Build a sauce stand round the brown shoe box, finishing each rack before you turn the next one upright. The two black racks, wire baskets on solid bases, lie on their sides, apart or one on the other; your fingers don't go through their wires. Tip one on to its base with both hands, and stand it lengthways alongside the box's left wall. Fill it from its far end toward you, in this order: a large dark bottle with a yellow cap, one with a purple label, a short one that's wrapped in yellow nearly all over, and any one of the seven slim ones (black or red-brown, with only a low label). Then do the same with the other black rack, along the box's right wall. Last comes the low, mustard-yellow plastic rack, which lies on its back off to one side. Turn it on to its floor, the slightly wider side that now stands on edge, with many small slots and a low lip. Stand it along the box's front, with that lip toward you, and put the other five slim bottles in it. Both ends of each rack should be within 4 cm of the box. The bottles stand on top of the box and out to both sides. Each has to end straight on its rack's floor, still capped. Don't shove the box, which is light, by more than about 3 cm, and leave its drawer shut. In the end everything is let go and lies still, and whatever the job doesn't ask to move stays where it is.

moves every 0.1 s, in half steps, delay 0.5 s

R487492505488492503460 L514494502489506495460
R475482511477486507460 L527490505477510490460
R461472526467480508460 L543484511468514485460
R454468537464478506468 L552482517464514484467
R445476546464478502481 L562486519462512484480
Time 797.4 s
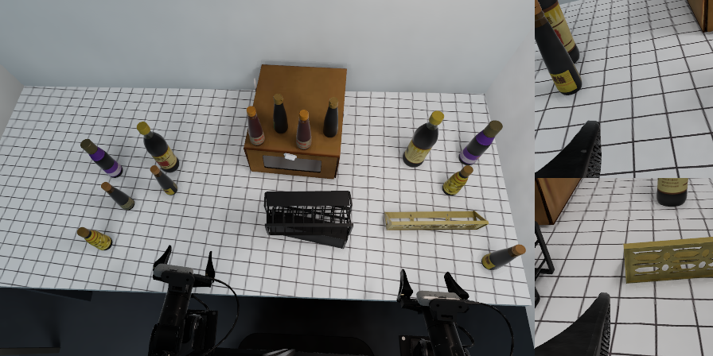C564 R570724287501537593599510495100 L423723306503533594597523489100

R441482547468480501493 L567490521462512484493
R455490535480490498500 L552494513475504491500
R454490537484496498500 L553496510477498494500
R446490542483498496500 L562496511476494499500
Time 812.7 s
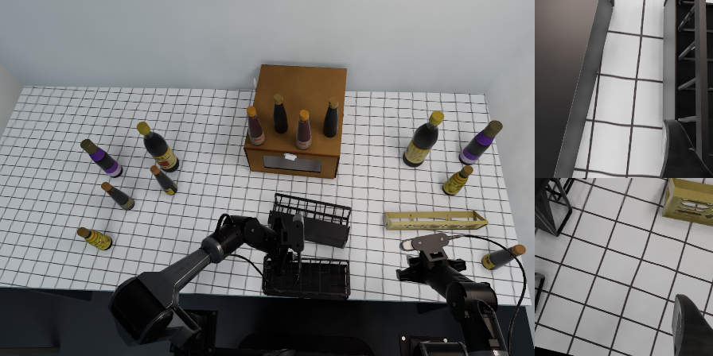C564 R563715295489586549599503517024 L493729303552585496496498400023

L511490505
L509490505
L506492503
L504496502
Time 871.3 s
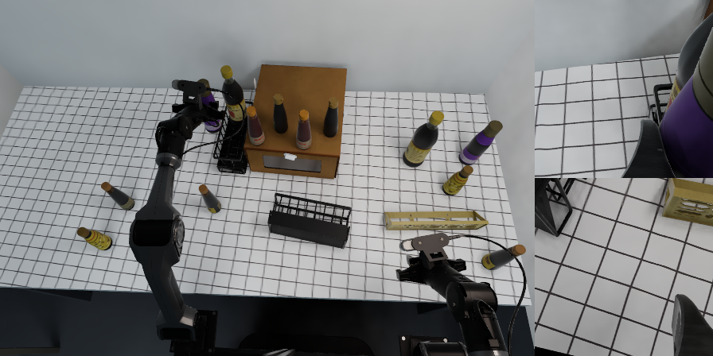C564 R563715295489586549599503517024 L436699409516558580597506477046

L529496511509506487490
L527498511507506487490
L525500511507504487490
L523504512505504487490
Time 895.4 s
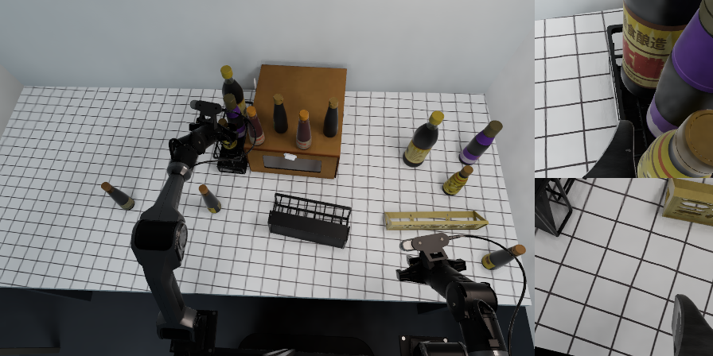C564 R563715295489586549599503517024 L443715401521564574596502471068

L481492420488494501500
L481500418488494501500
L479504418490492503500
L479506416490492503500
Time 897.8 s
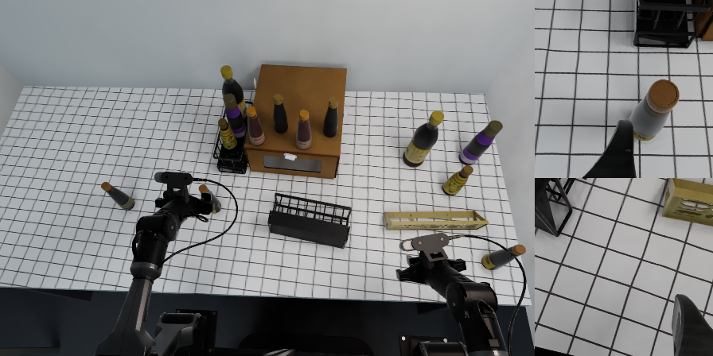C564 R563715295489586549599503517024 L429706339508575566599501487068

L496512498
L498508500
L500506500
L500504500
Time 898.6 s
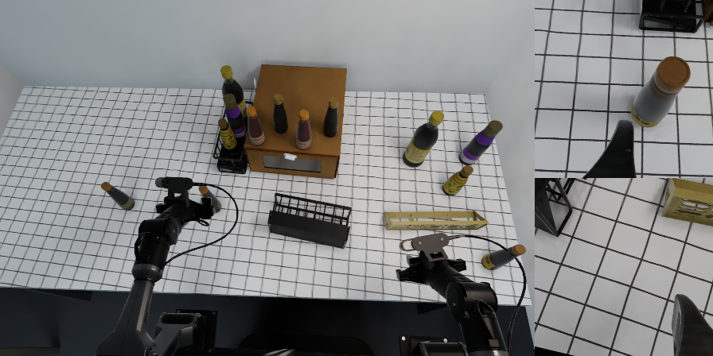C564 R563715295489586549599503517024 L428710337506577564599501490068

hold
L502520516
L503538532
L505552544
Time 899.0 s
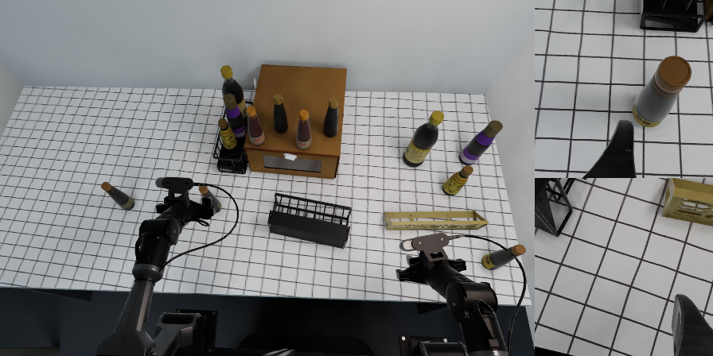C564 R563715295489586549599503517024 L428711337505577564599502489068

L504552542
L504544538
L503526524
L504520520
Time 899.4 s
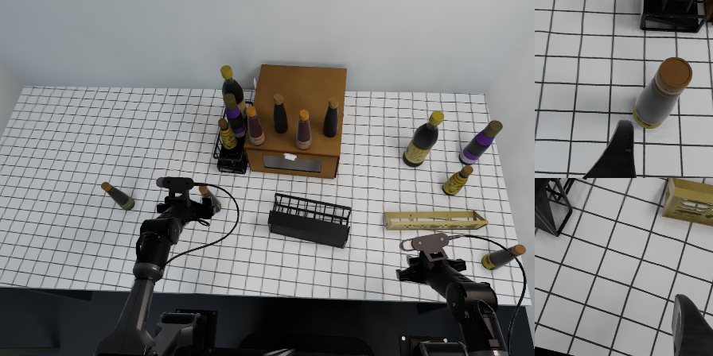C564 R563715295489586549599503517024 L428712338505577564599502489068

L504520518
L504520518
L504518516
L505516513
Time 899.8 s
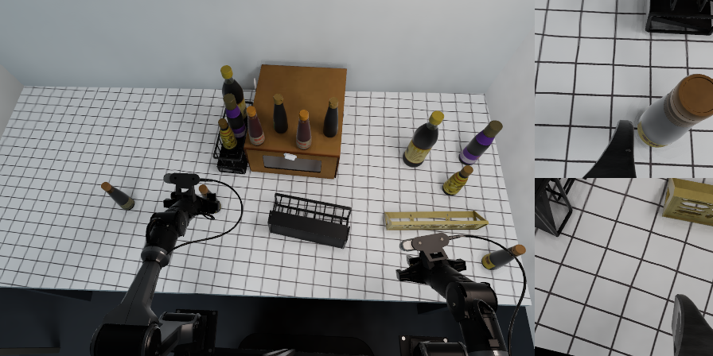C564 R563715295489586549599503517024 L429720345505577563599503490068

L505516513
L503516514
L503514512
L503508508
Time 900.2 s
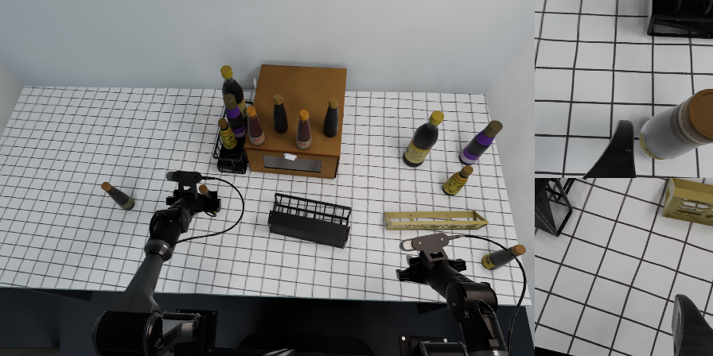C564 R563715295489586549599503517024 L429723348505577564599503490068

L503504506
L502502504
hold
hold
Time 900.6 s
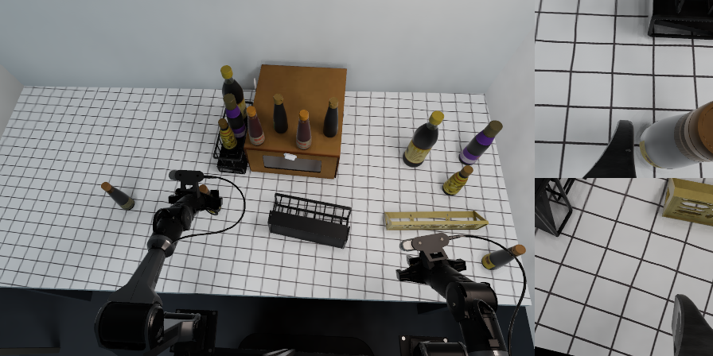C564 R563715295489586549599503517024 L429726349505577563599503489068

hold
hold
hold
hold
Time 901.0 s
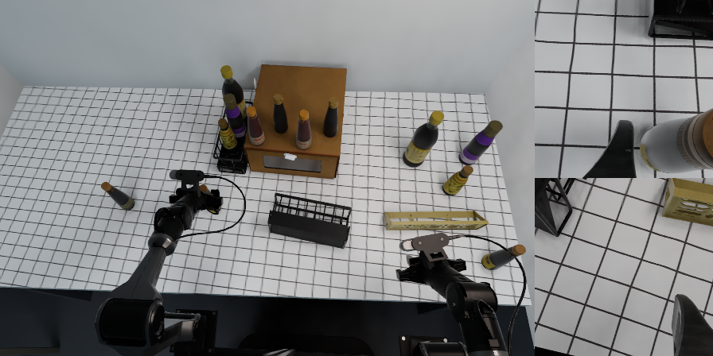C564 R563715295489586549599503517024 L429726350505577563599503489068

hold
hold
hold
hold
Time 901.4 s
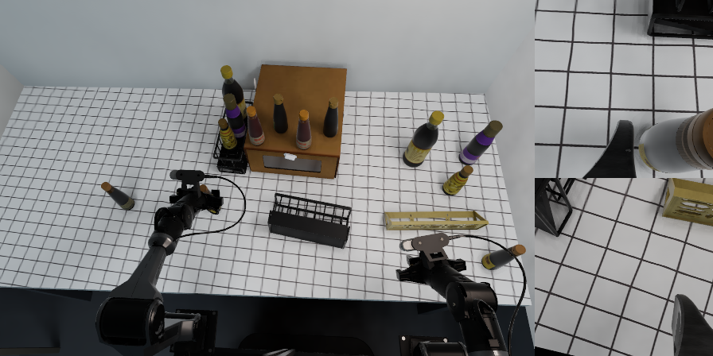C564 R563715295489586549599503517024 L429727350505577563599502489068

hold
L500500500502500500460
L500500500502500500460
L500500498500500500460
L500502496500500500464
L500504496500500500475
L500504496498500500476
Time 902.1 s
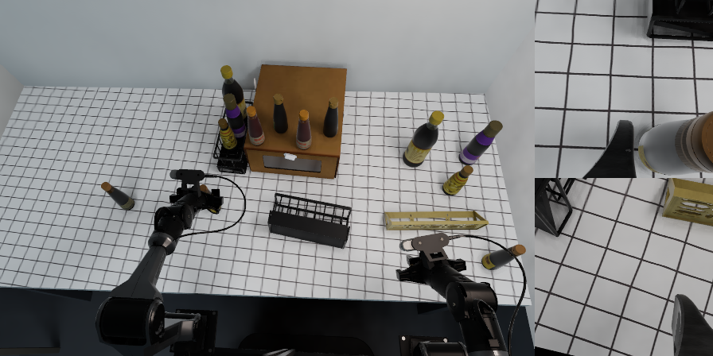C564 R563715295489586549599503517024 L429726350505577563599502489062

L500502496498500500476
L500502496
L500474498500500500490
L502444500502500500490
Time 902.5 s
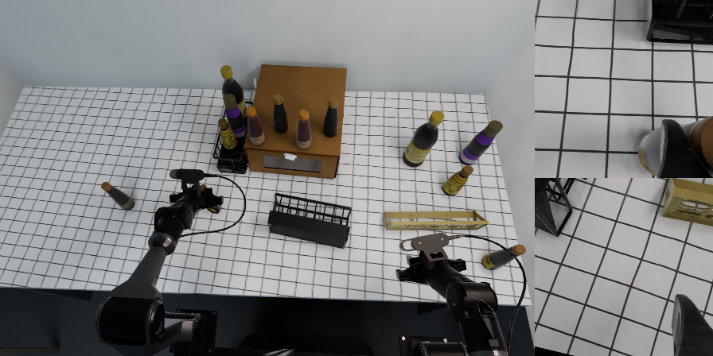C564 R563715295489586549599503517024 L430726351505577564599502489024

L508418517504502500490
L514394541508504501490
L518394556510504501490
L520404558508504501490
L520422558504504500490
L522430558504504500490
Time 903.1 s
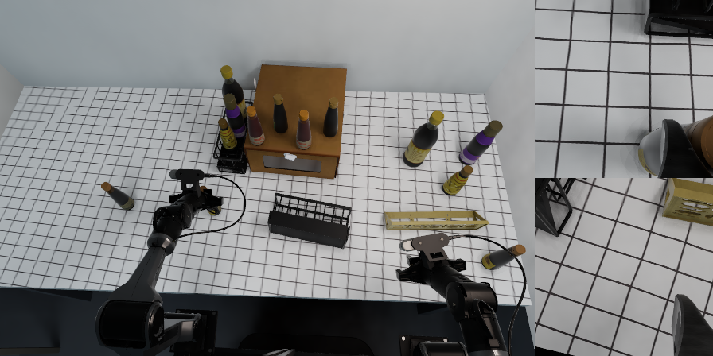C564 R563715295489586549599503517024 L430724349506578562599501489024

L523434560504504500490
L523434564
L523434566504504500490
L523436566
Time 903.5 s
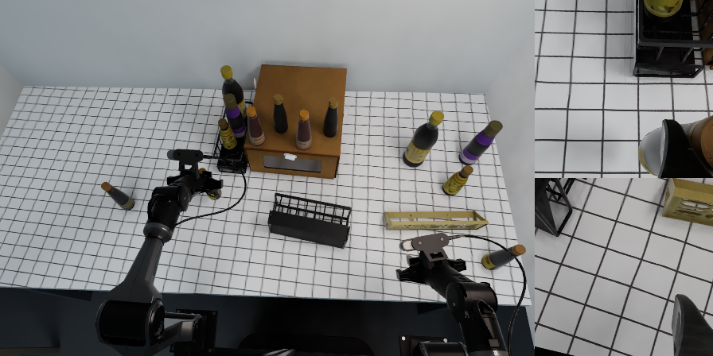C564 R563715295489586549599503517024 L433710357508577564599502486024

L525442568504504502490
L525448568
L515460547
L513466543504500500490
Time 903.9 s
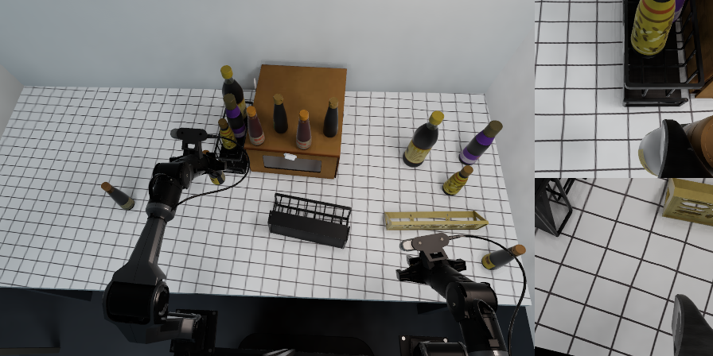C564 R563715295489586549599503517024 L437702367510577563599501484024

L510470541
L513470543504500500490
L512472535
L509478527506500501490
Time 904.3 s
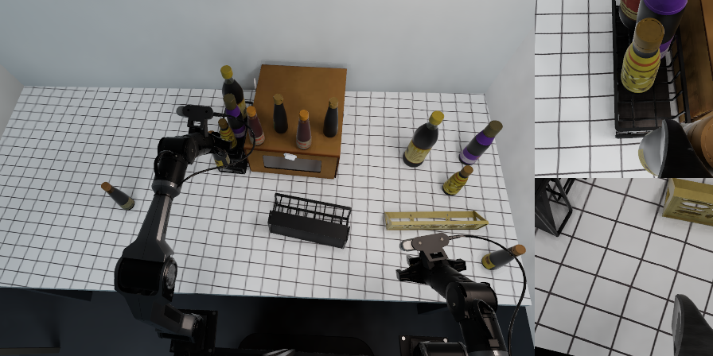C564 R563715295489586549599503517024 L442696377511578562598501481024

L506484521506500501490
L502488520508500501490
L502488520508500499490
L502486522508500499490
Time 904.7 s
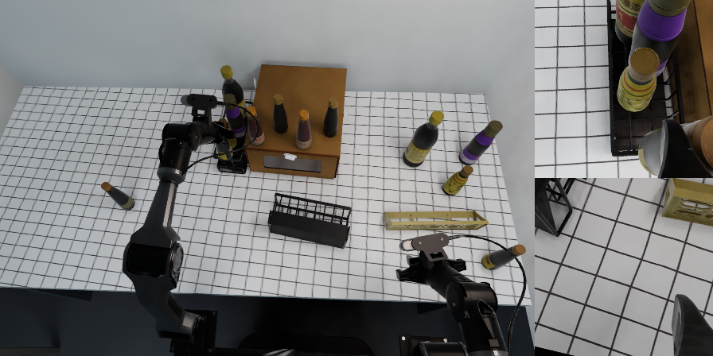C564 R563715295489586549599503517024 L444695383512579561598501480024

L505484524510500499490
L504478522510500499490
L502474518512500499490
L501470514512500499490
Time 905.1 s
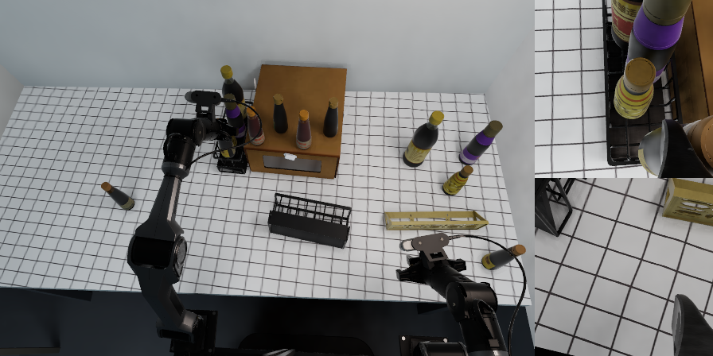C564 R563715295489586549599503517024 L445697386512580559598501479024

L501470512510500499490
L501470510510500499490
L501470510510500499490
L501476506508500499490
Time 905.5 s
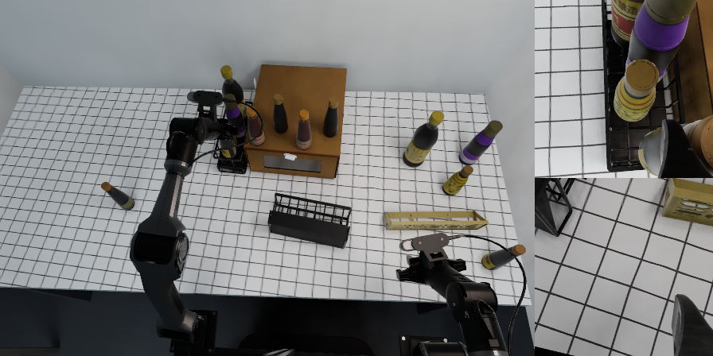C564 R563715295489586549599503517024 L446699387512580559598501479024

L498482504506500499490
L498486502
L500488500
L498492500
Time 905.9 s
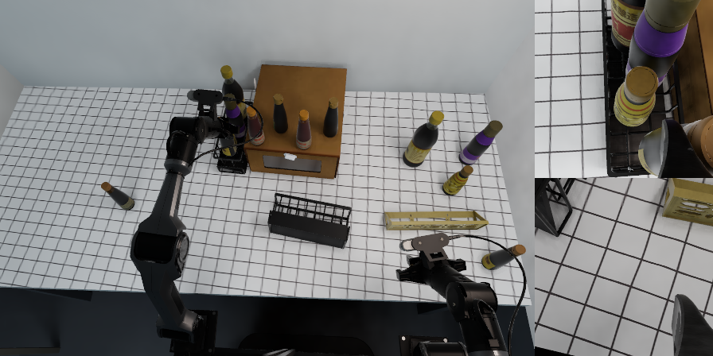C564 R563715295489586549599503517024 L446698388512579560598501479024

L498496500
hold
hold
hold
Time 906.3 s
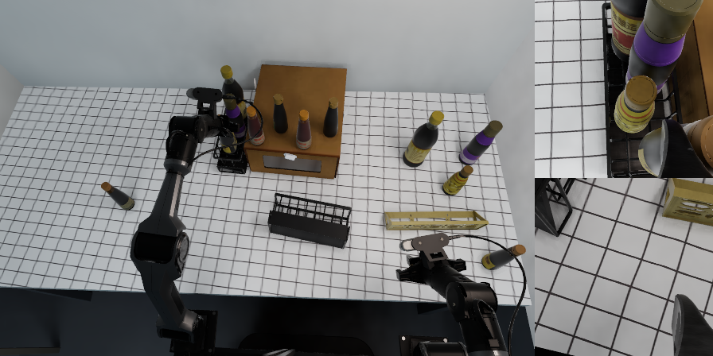C564 R563715295489586549599503517024 L446696389512578562598501479024

L500524500
L500546502
L500564502
L500568502
L502560500
L504540500
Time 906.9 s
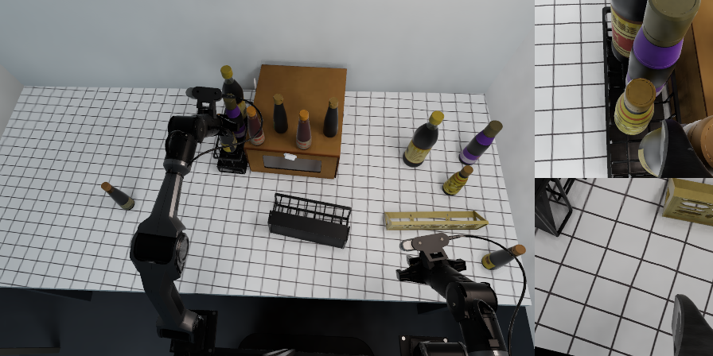C564 R563715295489586549599503517024 L446696389512577562598501479024

L504534500
L506532497
L506534497
L506534495
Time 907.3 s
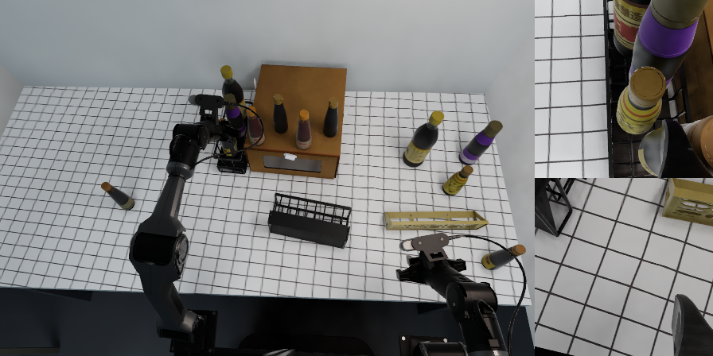C564 R563715295489586549599503517024 L446704389512577563598502479024

L506532495
L506532495
L508532495
L508528497
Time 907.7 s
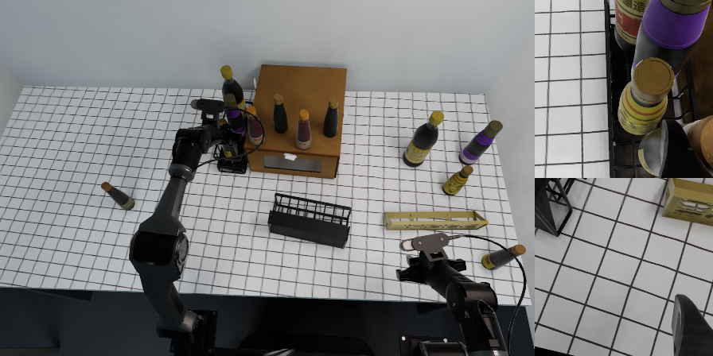C564 R563715295489586549599503517024 L445708390512576563598502479024

L506522497
L506518495
L504518496
L504520496
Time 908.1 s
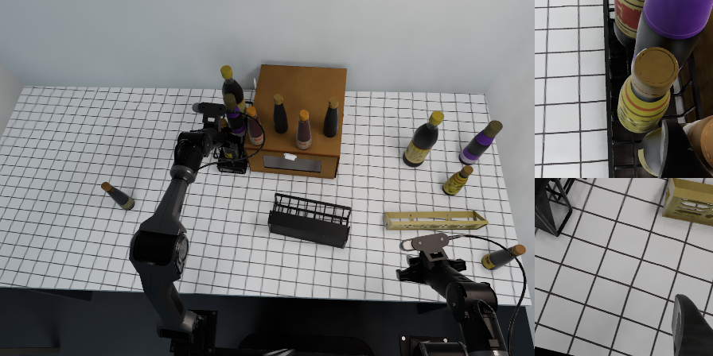C564 R563715295489586549599503517024 L446711389512576564598502479024

L504518496
L504516498
L504512498
L502508498
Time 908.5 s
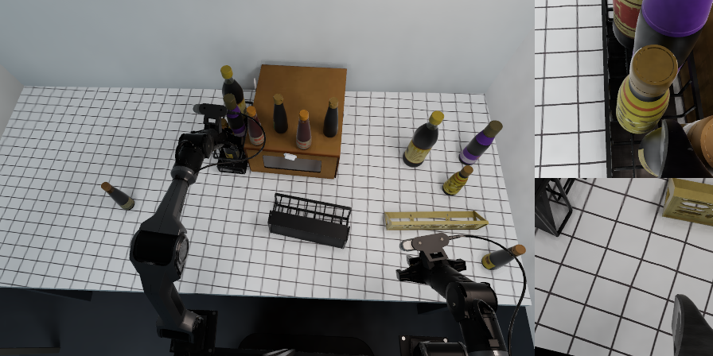C564 R563715295489586549599503517024 L446712389512576564598502479024

hold
hold
hold
R486510518494488501476 L500502500500498500516
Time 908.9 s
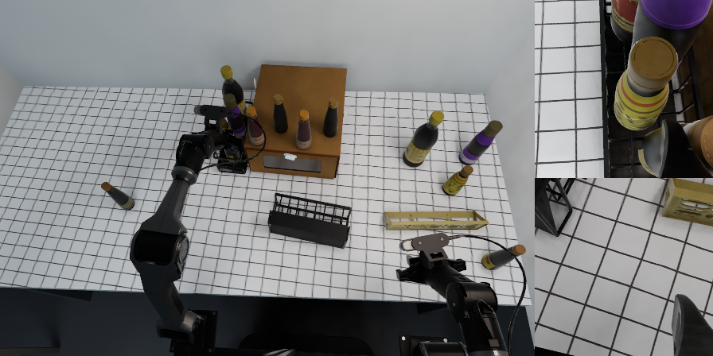C564 R563715295489586549599503517024 L446713389512577563598502479024

R474520535488476503476 L500500500500498500516
R464530554487464505489 L496484484500500502513
R461534565487460509500 L492468467
R461538571491460511500 L491464455494498499500
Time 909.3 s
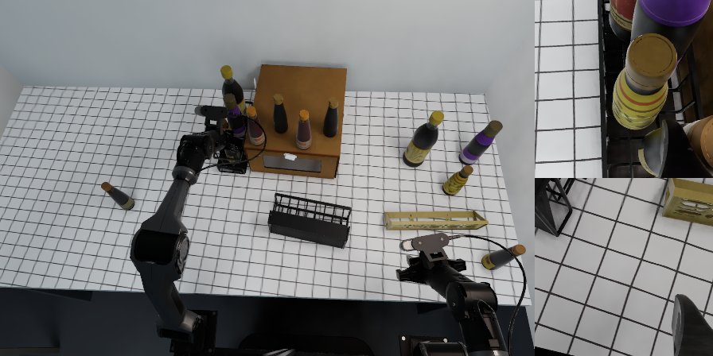C564 R563715295489586549599503517024 L446714389512577563598502479024

R463540570493462513500 L492470449488498497500
R463544570493462513500 L500502444477496488500
R465544568494462515500 L508528441468494479500
R465544568494460515500 L518546440461494472500
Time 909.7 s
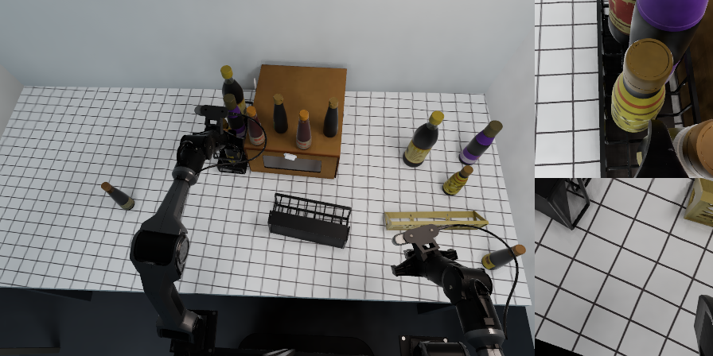C564 R559718299481589541595506529000 L447712389513576564598501479038

R463546564492458517500 L522552439459496470500
R462544558492454517500 L526556439458498468500
R461546550490452519500 L530560438458500468500
R463546544490452521500 L532564438458500468500
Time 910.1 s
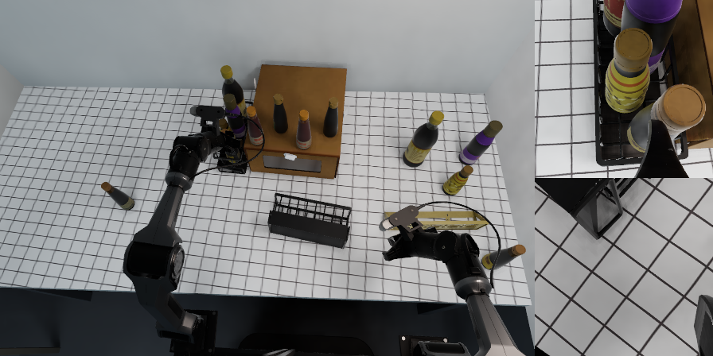C564 R553726310467590528586516548000 L447706382515578561598497479038

R464548540492454523500 L532568438459502470500
R461556534494460521500 L532572438459502470500
R461562526496466519500 L530574438459504472500
R469542513495480513500 L530574440459502472500
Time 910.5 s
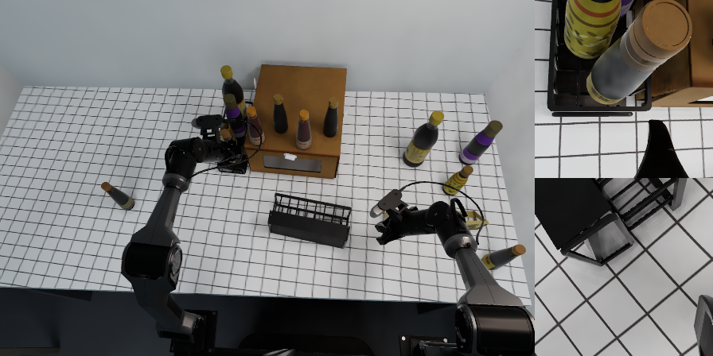C564 R549734321455588516571524566000 L451712374527584546596477485038

R478520502497488508500 L530574442457502470500
R486502498499494506500 L530572446457502470500
R490496497499496506500 L533568448457502470500
R490496497498496504500 L533562452459504470500
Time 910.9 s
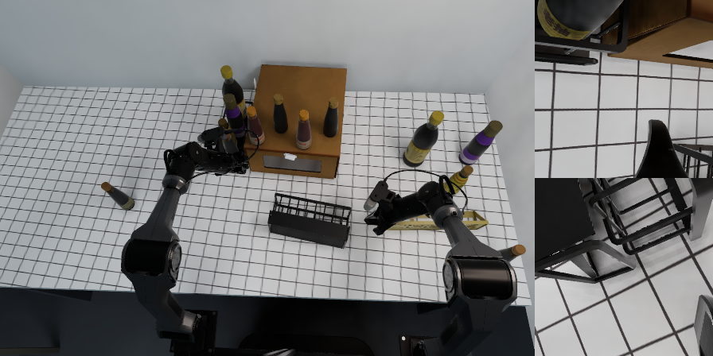C564 R544744329445583501552533579000 L457721365542586530591459491038

R491498495496496504500 L532554458463504472500
R493498495 L528544465469502475500
R494500497 L523536471476502482500
L518530476483502488500
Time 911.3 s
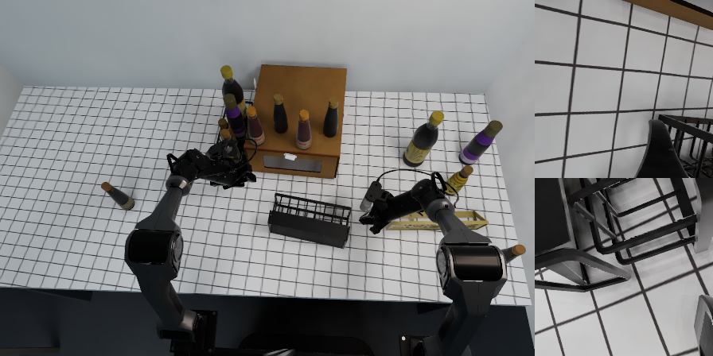C564 R542748330442582498546535581000 L461731359554583514584445502038

L516526480485504490500
L514522480487504491500
L512520481489504491500
L514518480489504493500
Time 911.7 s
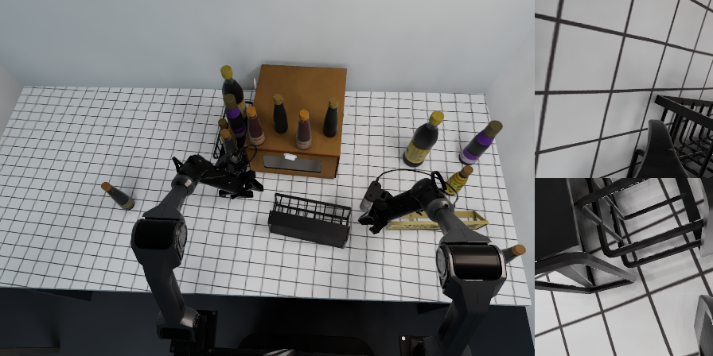C564 R541748330441581496545537582000 L466740354564577501576436512038

L514520480489504493500
L514518480489504493500
L510514481491504495500
L506510483493504495500
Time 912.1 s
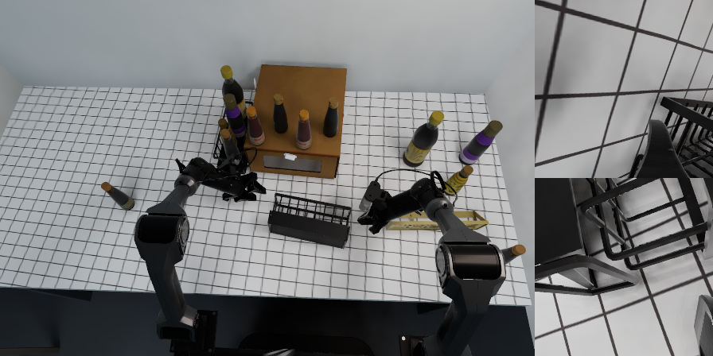C564 R541748330441580496544537582000 L467743354567574499573434516038

L504506483494504497500
L504506485494504497500
L504506485494504497500
L504506485494504497500
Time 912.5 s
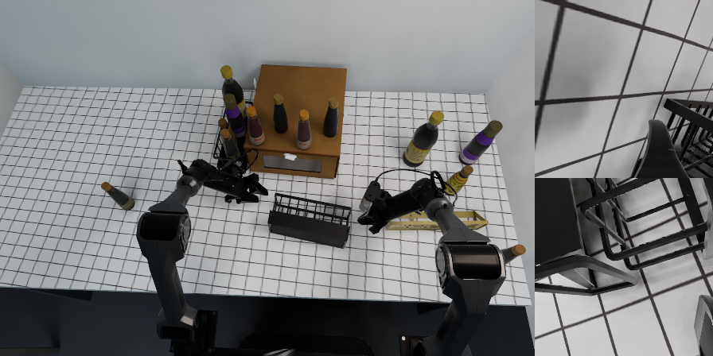C564 R541748330441580496544537582000 L469745353569573497572433518038

L502504486494504497500
L503502488496504496500
L501500494
hold
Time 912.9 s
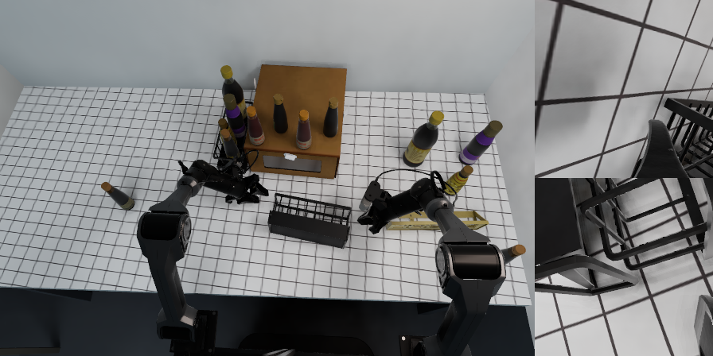C564 R541748330441580496544537582000 L469746353569572497572433518038

hold
hold
hold
R492500501 L510498499500500500461
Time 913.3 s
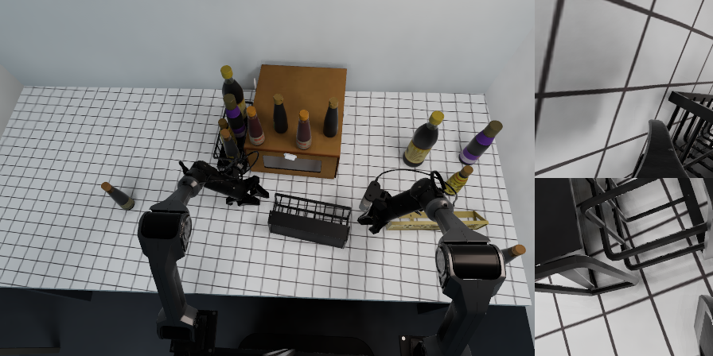C564 R541748330441580496544537582000 L469746351570571494571432518038

R486500503 L520498496500500500461
R481498506 L527500493500498500476
R477498509 L531500493
R485498508 L520500498
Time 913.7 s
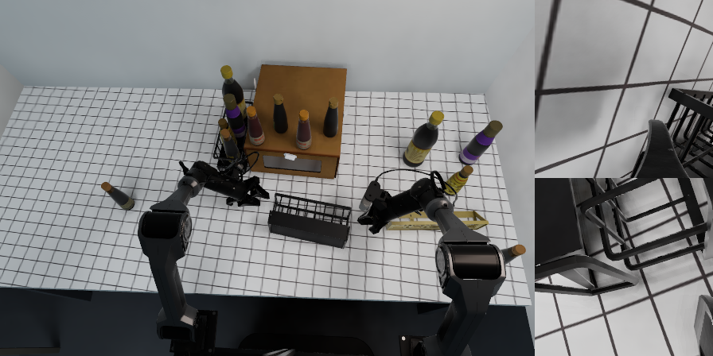C564 R541748330441580496544537582000 L470746351570571493571432518038

R487500509 L518498500
R489500509 L516496502
R489500509 L518496500
R489500509504504500500 L518494500
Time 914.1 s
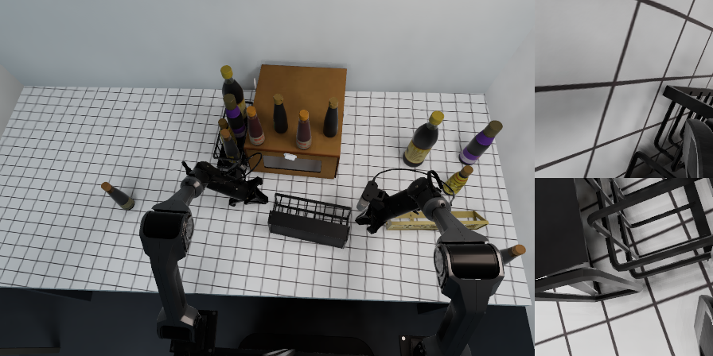C564 R539747330441580495543537582000 L472747350570570492571431518000

R489502511 L516494500
R489502513 L518494502
R491502511 L514494502
R493502509 L512494501
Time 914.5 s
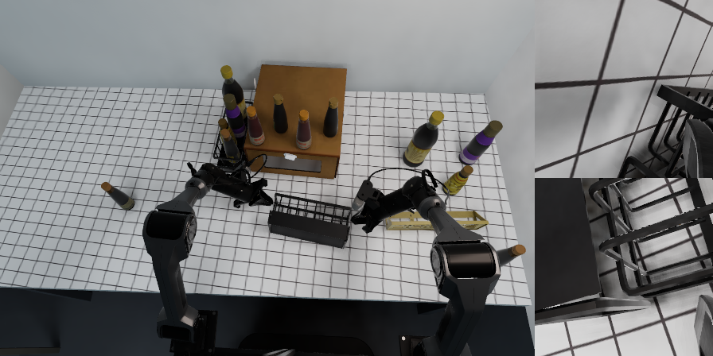C564 R536747330440580494542538582000 L476747349571570492571432518000

R493500509 L512494499
R493500509 L512492497
R493500507 L512492497
R493500507 L512494497
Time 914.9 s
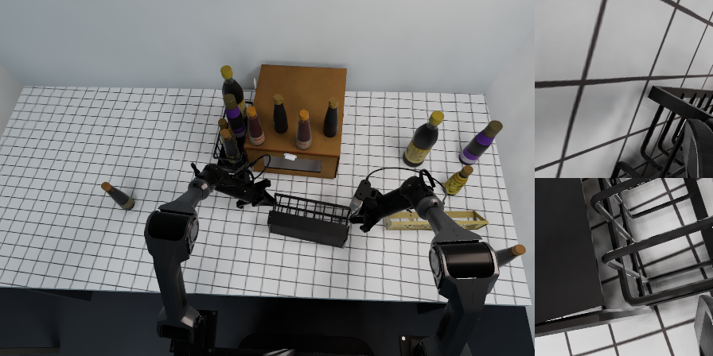C564 R534747331440580495543537582000 L478747349570571493571432519000

R493500507 L512494497
R494500505 L512494495
R494498503 L509494493
R494498503 L509496493
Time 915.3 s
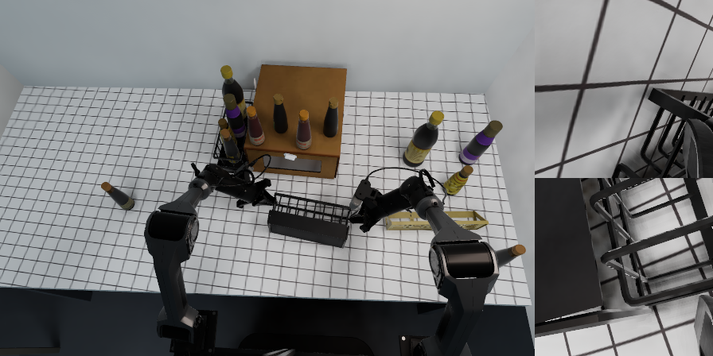C564 R534747331440580495543537582000 L478747349570571494571432519000

R494498503 L509496491
R492486503 L511482491
R492474503 L511470493
R490466505 L513462493
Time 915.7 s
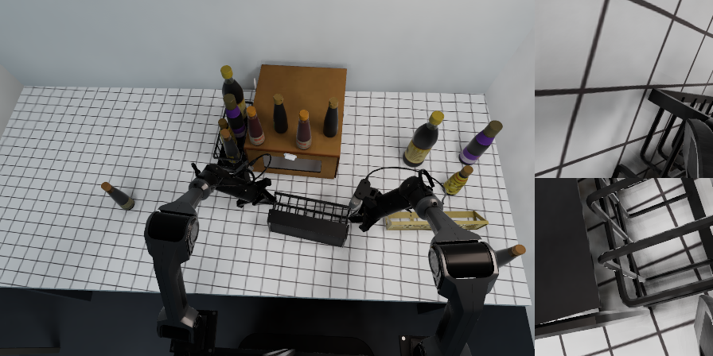C564 R534747332441581496544536582000 L478747350569572495571433519000

R490458503 L513458493500506498500
R490452501504498502500 L513456493504508496500
R490448499506498503500 L513456493506508495500
R490452501512498501500 L513460493510508495500
R488454501516498500500 L513464495511508493500
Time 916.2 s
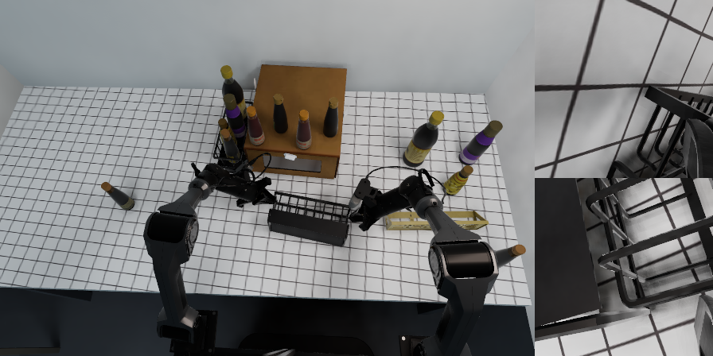C564 R535747332442581496545536582000 L478746350569572496571433521000

R488460503518498500500 L512470495515508492500
R488466503520498500500 L512476495515506492500
R488470503522498500500 L512480495517504492500
R488470503522498500500 L512480497517504492500
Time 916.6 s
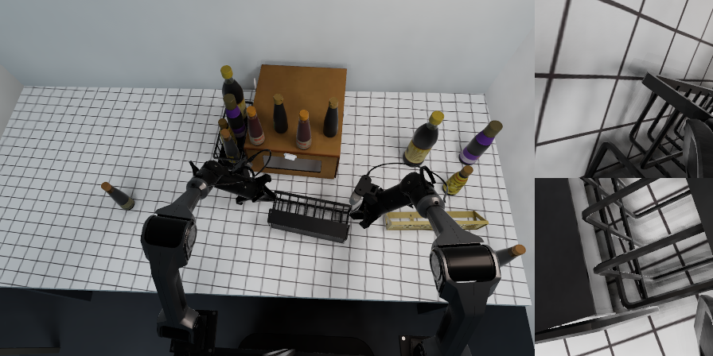C564 R535743333443582498546535582000 L478741350569572498571432519000

R486472503522498500500 L512482497517504492500
R486472503522498500500 L510482499517504492500
R486474503522498500500 L510484497517504492500
R486474503522498500500 L510484497519506492500
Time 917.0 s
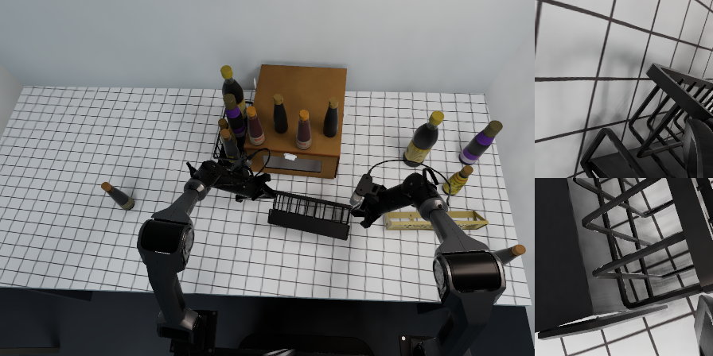C564 R535740333445583504547527584000 L478737351570571503570430512000

R486474503522498500500 L510484497519506492500
R486474501522498500500 L510484497519506492500
R486476501522498500500 L510486495517506492500
R486476501522496500500 L510486495517506492500
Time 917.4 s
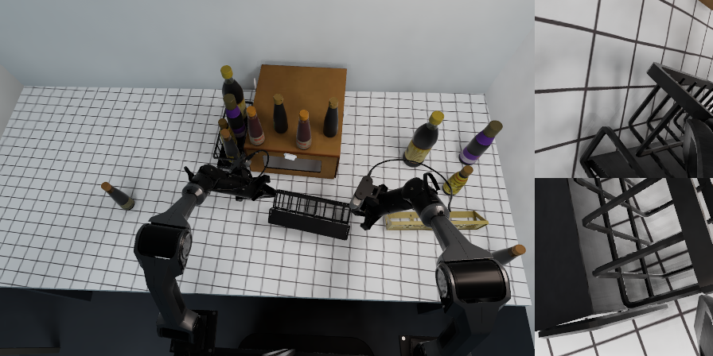C564 R536738334447584512547518587000 L479736351572569510569428505000

R486478501522496500500 L510486495517506492500
R488478501522496500500 L512486495519506492500
R488478501522498500500 L512488495519506492500
R488480501522498498500 L511490493519506492500
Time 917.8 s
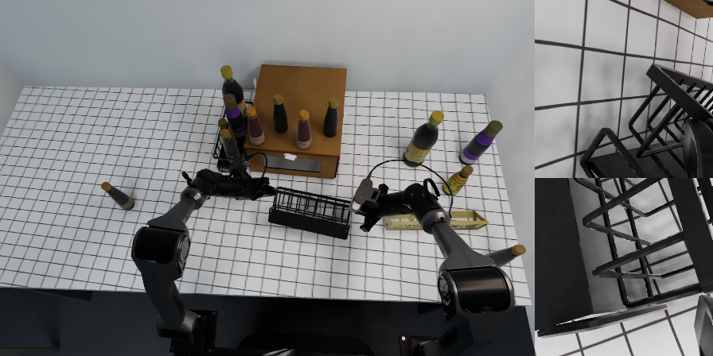C564 R536737334449584520547508588000 L479734352574566516567426498000

R486480500516496500500 L511490493513506493500
R486482498510496501500 L511492491508508495500
R485482496506496503500 L511492489504508496500
R485484494504496504500 L511492489502508498500
